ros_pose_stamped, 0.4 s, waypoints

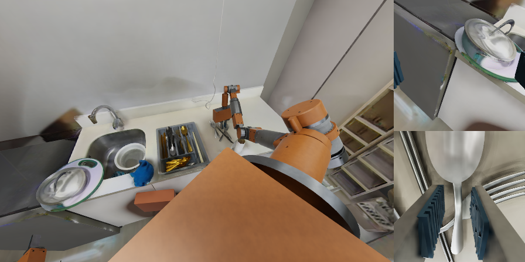R 405 -680 28, -16 6 -99, -37 -93 0, 21. L 467 383 146, 93 -1 -36, 9 -96 27, 88. Base. Head -45 48. Camera 41 -42 755, 48 -47 -74, -71 -71 -1
right_pose: {position: {x: 0.4051, y: -0.6800, z: 0.0284}, orientation: {x: -0.979, y: 0.188, z: 0.082, w: 0.015}}
right_gripper: {position: 0.0206}
left_pose: {position: {x: 0.4669, y: 0.3827, z: 0.1458}, orientation: {x: 0.817, y: 0.117, z: 0.557, w: 0.087}}
left_gripper: {position: 0.0880}
base: {forward: 0.0000, left: 0.0000, turn_left: 0.000}
head: {pan: -0.786, tilt: 0.838}

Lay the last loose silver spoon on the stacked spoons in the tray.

right_pose: {position: {x: 0.4051, y: -0.6801, z: 0.0228}, orientation: {x: -0.979, y: 0.188, z: 0.082, w: 0.015}}
right_gripper: {position: 0.0000}
left_pose: {position: {x: 0.4670, y: 0.3827, z: 0.1456}, orientation: {x: 0.817, y: 0.117, z: 0.558, w: 0.087}}
